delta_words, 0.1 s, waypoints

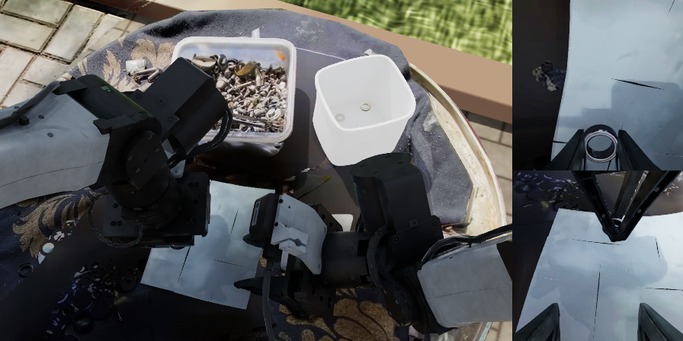R -14 683 291, -87 46 17, 17 -5 98, 50. L -97 678 321, 11 99 7, 99 -11 -2, 21. Camera 699, -1 86 51, 100 1 0

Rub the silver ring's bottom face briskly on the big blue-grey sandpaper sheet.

R right 12 down 28 near 5 tipnear 2 cw 3 tipright 5 open 1 L left 11 up 2 away 5 tipaway 3 ccw 1 tipleft 5 close 5
